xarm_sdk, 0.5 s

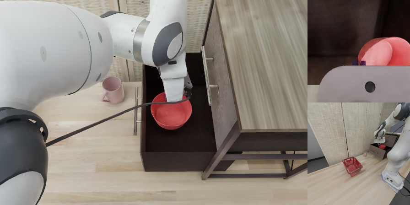R 395 -279 254, -25 -3 -97, -96 -14 26, 3. Camera 1 -250 868, 51 2 -86, 1 -100 -2
arm.set_servo_cartesian([394.8, -279.0, 253.6, 165.2, 0.6, -82.0])
arm.set_gripper_position(31)

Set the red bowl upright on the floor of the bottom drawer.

arm.set_servo_cartesian([393.2, -281.1, 176.7, 166.5, -0.2, -83.5])
arm.set_gripper_position(5)
